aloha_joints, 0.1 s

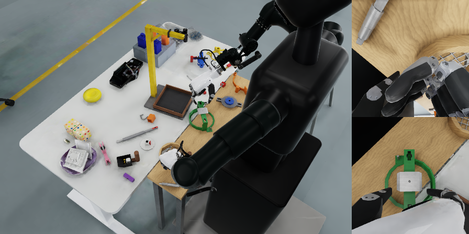R joints 82 -14 -35 80 -71 -20 3, 340 -6 108, -37 35 -86, 67 74 1, 53, tips -14 108 193, -15 185 200, -26 128 150, -48 134 143, -69 139 137. L joints -32 61 14 -101 112 33 23, 237 285 38, -13 -48 -87, 96 -27 0, 32, tips 57 129 192, 60 184 201, 60 135 146, 80 139 136, 101 145 128. Camera -145 775 1143, 40 -48 -78, -77 -64 0
[-0.556, 1.059, 0.248, -1.767, 1.955, 0.582, 0.409, 0.33, 0.057, 0.129, 0.192, 0.060, 0.184, 0.201, 0.060, 0.135, 0.146, 0.080, 0.139, 0.136, 0.101, 0.145, 0.128, 1.424, -0.249, -0.603, 1.392, -1.243, -0.341, 0.054, 0.55, -0.014, 0.108, 0.193, -0.015, 0.185, 0.200, -0.026, 0.128, 0.150, -0.048, 0.134, 0.143, -0.069, 0.139, 0.137]

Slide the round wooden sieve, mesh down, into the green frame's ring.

[-0.554, 1.060, 0.246, -1.766, 1.956, 0.580, 0.408, 0.31, 0.057, 0.129, 0.192, 0.060, 0.183, 0.201, 0.060, 0.135, 0.146, 0.080, 0.139, 0.136, 0.101, 0.145, 0.128, 1.424, -0.249, -0.603, 1.392, -1.243, -0.341, 0.054, 0.61, -0.014, 0.108, 0.193, -0.015, 0.185, 0.200, -0.026, 0.128, 0.150, -0.048, 0.134, 0.143, -0.069, 0.139, 0.137]
